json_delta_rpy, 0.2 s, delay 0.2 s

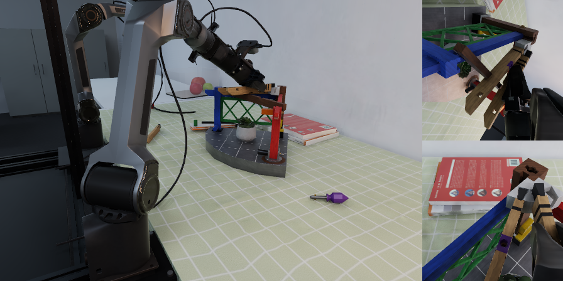R 467 10 200, 83 4 -56, 5 -100 0, 9. L 407 157 282, 53 -62 -58, 50 -32 80, 0. Camera -46 -676 337, 42 84 -34, 89 -45 0

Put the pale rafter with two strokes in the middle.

{"right": {"position": {"x": 0.3, "y": 0.0, "z": -3.3}, "grip": 0.00}}
